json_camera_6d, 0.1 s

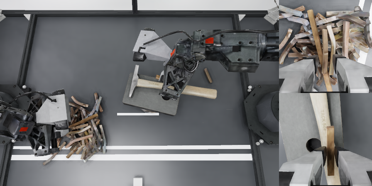R 80 -41 586, -16 23 96, 32 -91 27, 10. L -207 93 576, 36 20 91, 22 93 -30, 19. Camera 704, -1 -29 -96
{"right": {"position": [0.080, -0.041, 0.586], "rotation": [-0.936, -0.346, -0.071, 0.315, -0.909, 0.272], "gripper": 0.010}, "left": {"position": [-0.207, 0.093, 0.576], "rotation": [0.907, -0.307, -0.289, 0.221, 0.929, -0.296], "gripper": 0.019}}

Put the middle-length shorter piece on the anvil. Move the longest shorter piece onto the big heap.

{"right": {"position": [0.059, -0.010, 0.584], "rotation": [-0.952, -0.296, -0.078, 0.265, -0.924, 0.274], "gripper": 0.000}, "left": {"position": [-0.207, 0.092, 0.576], "rotation": [0.907, -0.307, -0.289, 0.221, 0.929, -0.296], "gripper": 0.020}}
